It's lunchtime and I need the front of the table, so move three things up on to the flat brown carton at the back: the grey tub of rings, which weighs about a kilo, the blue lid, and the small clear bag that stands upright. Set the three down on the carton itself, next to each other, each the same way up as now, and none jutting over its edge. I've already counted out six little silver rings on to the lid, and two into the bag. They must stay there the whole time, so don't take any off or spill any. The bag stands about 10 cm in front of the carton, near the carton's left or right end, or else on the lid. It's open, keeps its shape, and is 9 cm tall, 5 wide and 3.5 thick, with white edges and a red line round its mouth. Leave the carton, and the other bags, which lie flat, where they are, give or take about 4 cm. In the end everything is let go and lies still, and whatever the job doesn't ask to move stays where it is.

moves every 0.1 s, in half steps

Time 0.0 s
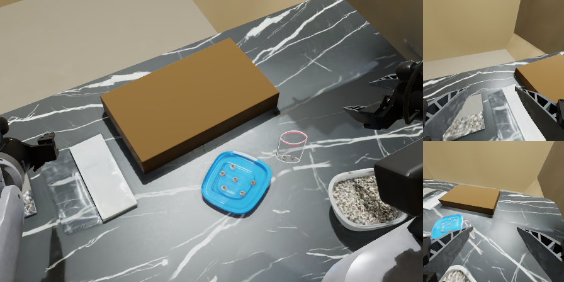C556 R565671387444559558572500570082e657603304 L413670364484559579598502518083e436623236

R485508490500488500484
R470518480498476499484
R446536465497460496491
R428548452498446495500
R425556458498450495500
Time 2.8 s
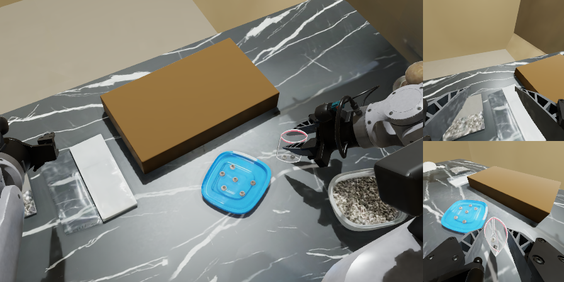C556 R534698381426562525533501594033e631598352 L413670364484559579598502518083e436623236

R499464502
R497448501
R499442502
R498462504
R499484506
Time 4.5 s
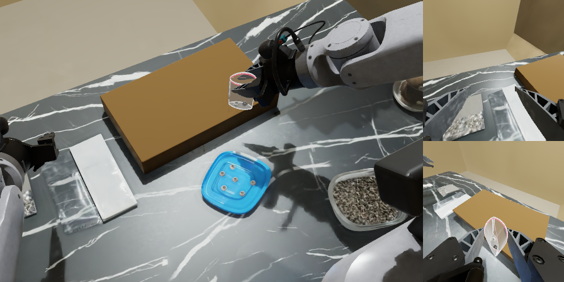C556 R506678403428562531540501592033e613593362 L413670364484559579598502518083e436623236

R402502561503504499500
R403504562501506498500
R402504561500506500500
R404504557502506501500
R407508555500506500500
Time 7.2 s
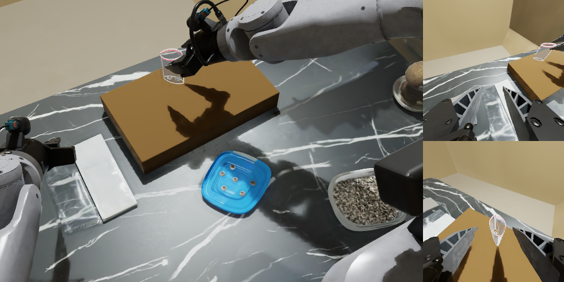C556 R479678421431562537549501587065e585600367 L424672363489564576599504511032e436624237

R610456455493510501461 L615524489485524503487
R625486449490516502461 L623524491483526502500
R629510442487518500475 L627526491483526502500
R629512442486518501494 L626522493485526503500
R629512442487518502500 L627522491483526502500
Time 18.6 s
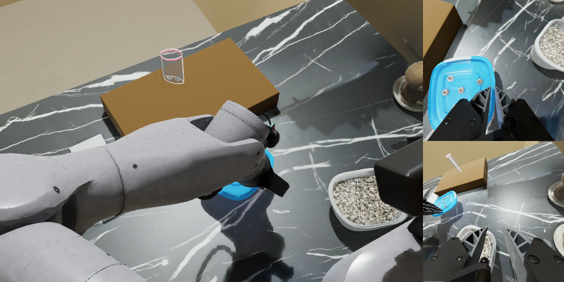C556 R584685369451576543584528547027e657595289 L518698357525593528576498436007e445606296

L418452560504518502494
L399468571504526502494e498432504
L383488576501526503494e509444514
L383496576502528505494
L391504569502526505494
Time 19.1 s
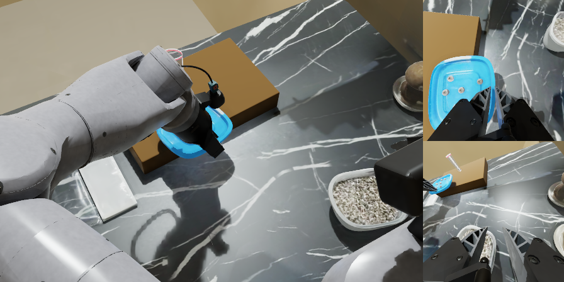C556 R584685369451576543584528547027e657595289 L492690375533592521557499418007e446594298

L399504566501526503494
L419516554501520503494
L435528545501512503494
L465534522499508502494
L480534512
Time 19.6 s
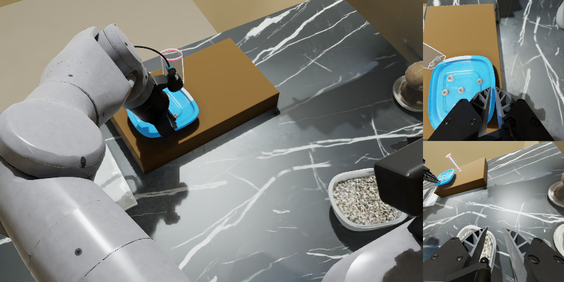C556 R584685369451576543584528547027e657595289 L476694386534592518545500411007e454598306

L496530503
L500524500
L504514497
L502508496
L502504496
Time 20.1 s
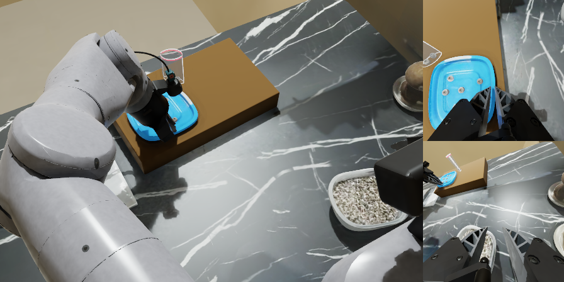C556 R584685369451576543584528547027e657595289 L476698386534592517545500411007e456601307

L502504496
L501504498
L501504498
L501504498
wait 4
L500500500500500500517
L500500500500500500517
L500500500500500500512
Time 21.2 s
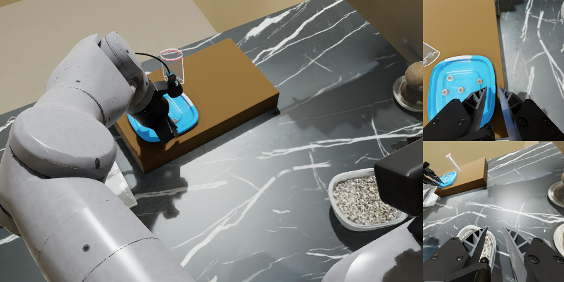C556 R584685369451576543584528547027e657595289 L476698386534592517545500411022e456601307

hold
hold
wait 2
R501502494 L495478497
R502506488 L489456494
R500512479 L491420484498490499500
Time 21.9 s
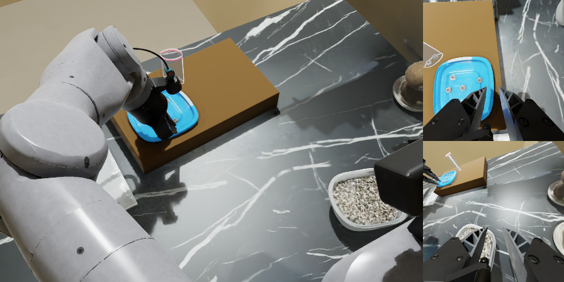C556 R584686368451576543584527547027e657595288 L475693384534593516546499411022e453598305

R498516474 L499398472496482498500
R499520468 L551430459495464493505
R502524467 L594474448491446491505
R501524469 L622502429486444488500
R501524473 L622504433488444489500e470558463
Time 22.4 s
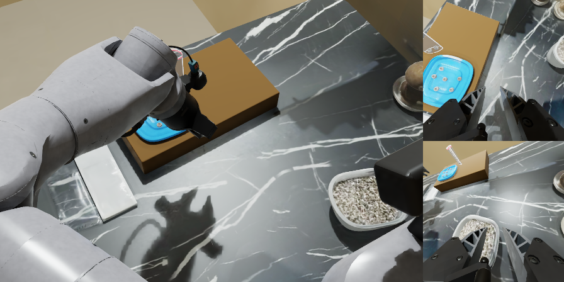C556 R584691361450576543583528548027e657594287 L492683373530593524579491439027e443592294

R500520479 L625508431486444488500
R502518483 L630510427486440488500
R502514488 L636512419483434489500
R500512491 L643514411480428487500
R500506496 L648516402477428488500
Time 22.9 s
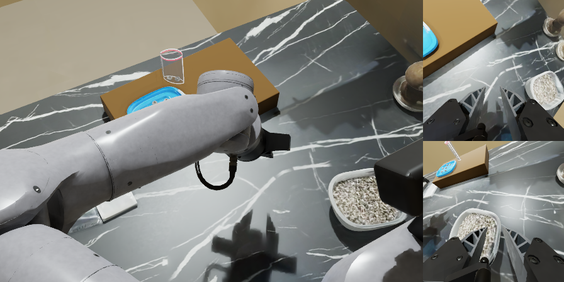C556 R584694357451576542584528547027e657594287 L517685362525592530596479483027e443602294

L643516406479434489500
L635512422485446490500
L626510434488448489500
L612518439490458490500e579566535
L594526448491470491500e574556526
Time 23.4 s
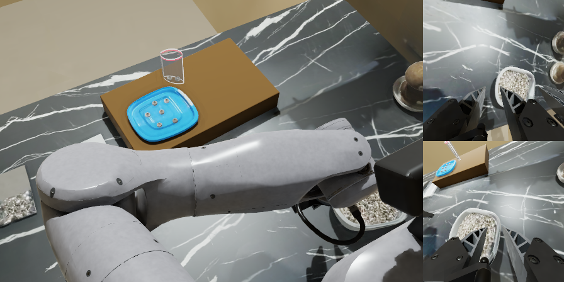C556 R584694357451576542584528547027e657594287 L550690343516594529587472542027e462618307

L562528465494482494500
L535528478496494498500
L514516491
L504506497
hold
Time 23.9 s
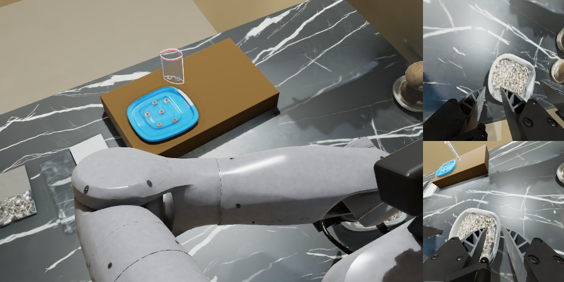C556 R585694357451576543584528547027e657595287 L556694339516595528584472547027e469623309

hold
R496512503502498501500 L504514505500498500500
R492526502502496501500 L509526509502494501500
R490530502 L508530506
R492526502 L506530506
R492524502 L502528505
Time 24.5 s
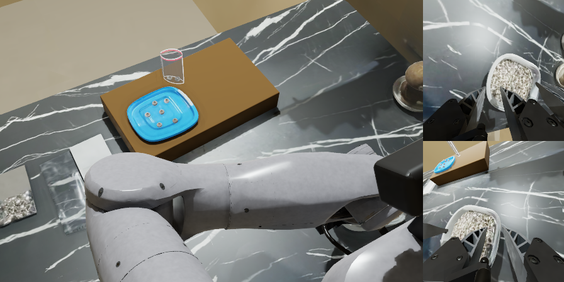C556 R583700357450575542583528549027e658597292 L558700341515594529582472549027e471626309

R492522502 L502524505e509500505
R495512502500500500472 L501514503499500502474e506494506
R497504501500500500472 L499504502499500502474
R499500502500500500487 L500498500500500500487
R498500499500498500495 L503498504
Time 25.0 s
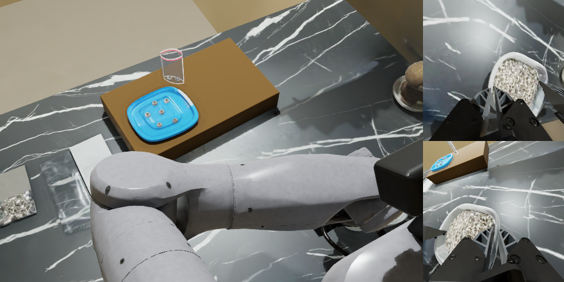C556 R583703358450575543583527549005e658599295 L558703341514595528583473550005e472626309

R496500498500498500495 L503498504
R496500498500500500495 L503498504
R498486499 L501484503
R498472499 L501470503
R498460499 L503458504
R497458501 L502454505
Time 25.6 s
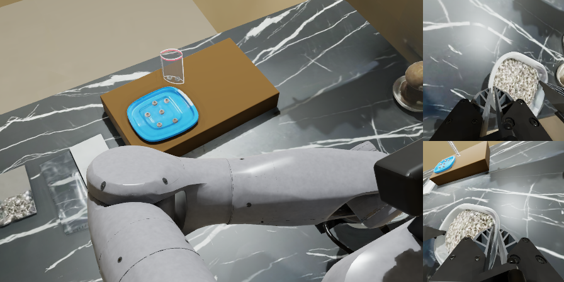C556 R583698358450576542583527549005e657597291 L558698340514595528583473549005e472624310

R497472501 L502470505
R497488501 L502486505
R498496499 L501494503
R498498499 L500494504
R496498498 L500494504
R497498501 L500496504
R498498499 L501496503
L503498504
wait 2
R488484510 L492484511
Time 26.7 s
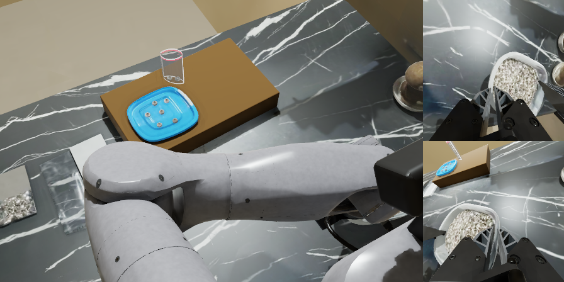C556 R582695358451576543583527548005e657596290 L558695341514595528583473549005e470622310

R481468519 L482468520
R460450542500496500495 L463450544500498500496
R444442558500494500495 L448442559500496500496
R422446583504490502495 L431450579503490499496e458452494
R413460592504488502495 L423464586503488499496e460458490
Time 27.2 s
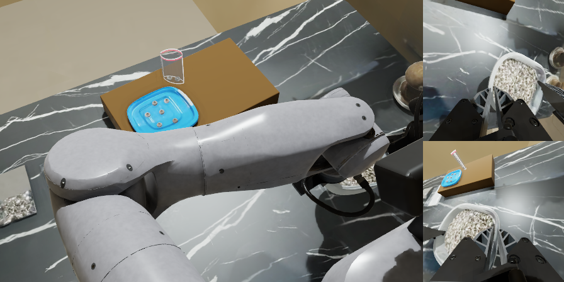C556 R571684371449577540582528550005e656599302 L546684353514595528581473552005e463614309

R404474599504484500495 L418480590504486502496
R403486600504480500495 L416492589502484501496
R402494599504480500495 L417500587500484500496
R401494597503482499496 L417500587500484500496
R402496595504480497496 L415500586500484500496
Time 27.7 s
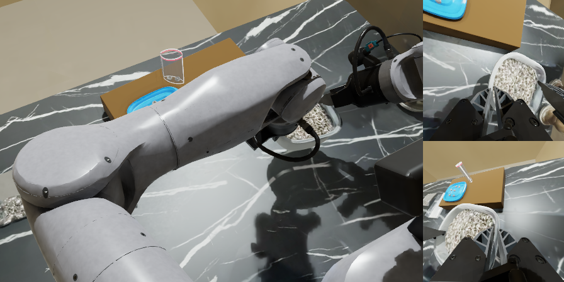C556 R548683396444576534575528560005e642595339 L526682375510595530574472561005e459611307

R401494597504480497496 L415500586500484500496
R399496596503482499496 L415500586499484502496e512512504
R400498594503482499495 L415502586499482502496e520516509
R404500591501484498495 L422506583498482499496
R405500590501484498495 L421506580500484500496
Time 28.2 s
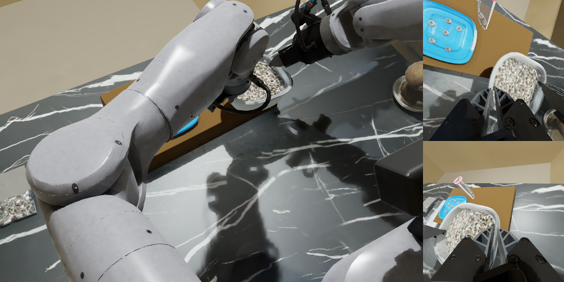C556 R526682421440576526566528570005e616592361 L506682397507595531566472570005e462612309

R417508574502486501495 L432514568500486500496
R429518560502490501495 L443522556499490502496
R456528536 L464530533
R473530517 L480532516
R486526504 L494528503
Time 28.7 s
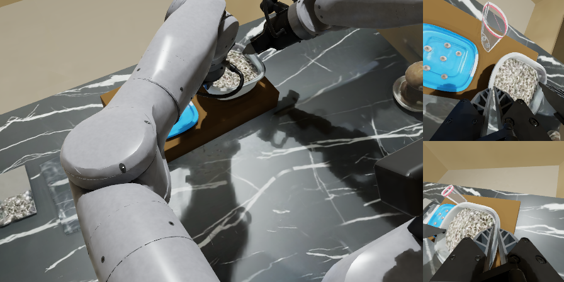C556 R514688432439576523562527574005e598598367 L496688408504595532562472574005e469612313

R491518500 L498522499e510518498
R494508499 L501512498e505514498
R496500500 L503506499
R496496500 L503502499
R493496501
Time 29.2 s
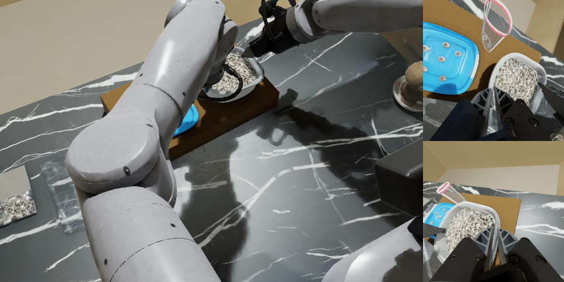C556 R514690432439576523562527574005e596599367 L496689408504595532562473574005e471614313

R493496501
R494496499
R496496500
R496496500
R496496500500500500522 L503502499500500500523
R496498500500500500522 L503502499500500500523
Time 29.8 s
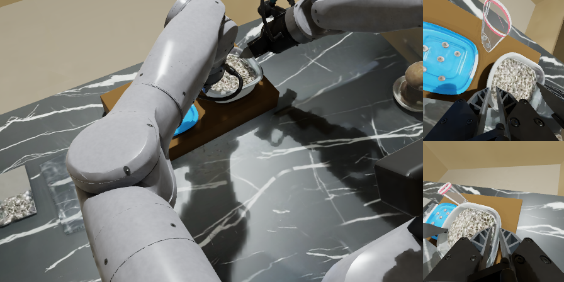C556 R514690432439576523562528574011e596599367 L496689408504595532561472574011e471614313

R499498502500500500515 L502502496500500500516
R509504505 L496506495
R508504506 L493506496
R509502505 L493506496
R505502503 L496504495
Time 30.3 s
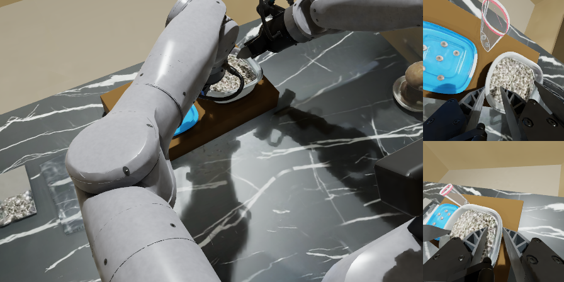C556 R513689432438575523561528574025e597598367 L496689408504594533561472574027e469614313

R513478498 L497480494
R519454494 L498454490
R548426482 L497420471
R575414470 L496400448
R590428467 L496416432
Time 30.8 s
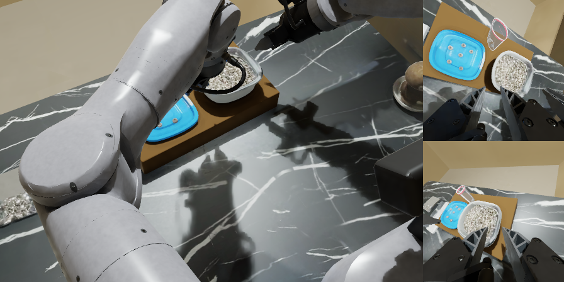C556 R524676426439576522561527574025e610591363 L496674399504595532561473574027e460610308

R590446464 L495438425
R568468471 L495464438
R546476482 L497472460
R521486491 L500484479
R507494499 L500492496
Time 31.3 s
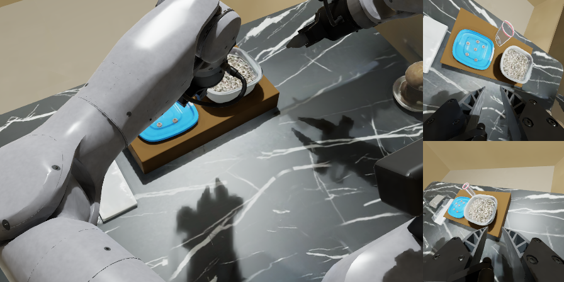C556 R537670421439576523562528574025e626588355 L495667387504595532562472574027e450608300

hold
hold
hold
hold
hold
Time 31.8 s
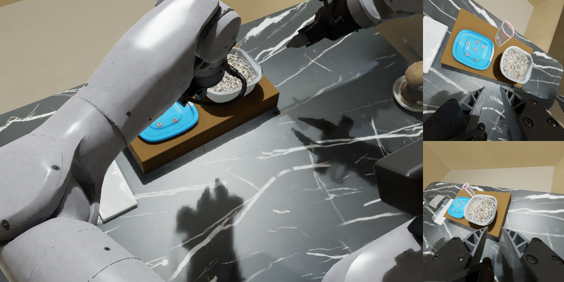C556 R537670421439576523562528574025e626588355 L495667387504595532562472574027e450608300

hold
hold
hold
hold
hold
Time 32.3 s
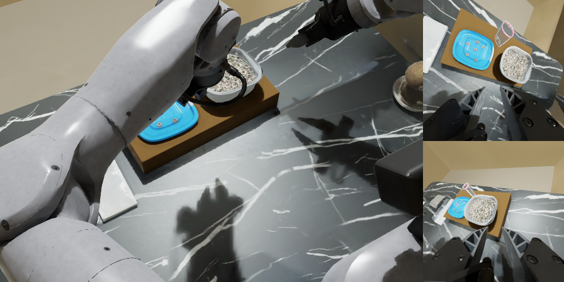C556 R537670421439576523562528574025e626588355 L495667388504595532562472574027e450608300

hold
hold
hold
hold
hold
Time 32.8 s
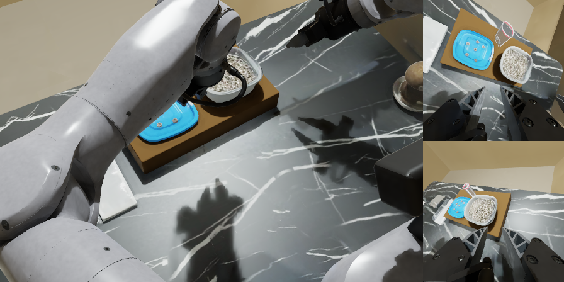C556 R537670421439576523562528574025e626588355 L495667388504595532562472574027e450608300

done
